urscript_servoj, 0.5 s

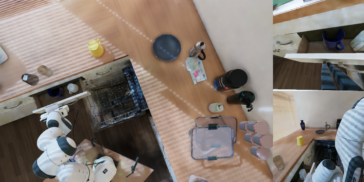R joints 67 35 -2 -134 -2 199 68, 249 570 -127, 19 47 -86, 71 -67 -21, 0. Camera 450 -66 1333, 12 5 -99, 38 -92 0
servoj([1.1757, 0.6167, -0.0402, -2.3326, -0.0280, 3.4693, 1.1931])
rq_move(255)

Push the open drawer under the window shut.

servoj([1.1297, 0.7234, -0.0344, -2.1512, -0.0405, 3.4651, 1.1968])
